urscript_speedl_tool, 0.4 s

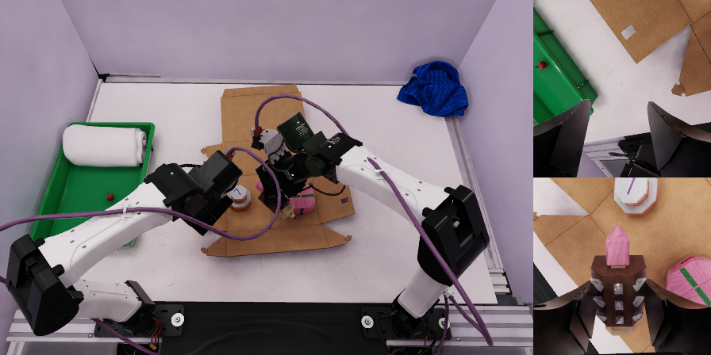R 12 800 439, -60 78 16, 56 27 78, 46. L -176 789 388, -10 87 48, 74 39 -55, 59. Camera 943, 0 85 52, 100 0 0

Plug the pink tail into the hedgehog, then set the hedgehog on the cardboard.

speedl(in_tool([0.016, 0.020, 0.030, -0.38, -0.05, 0.36]), a=5) # right
rq_move(251) # right
speedl(in_tool([-0.031, -0.012, 0.030, -0.27, -0.29, -0.60]), a=5) # left
rq_move(92) # left
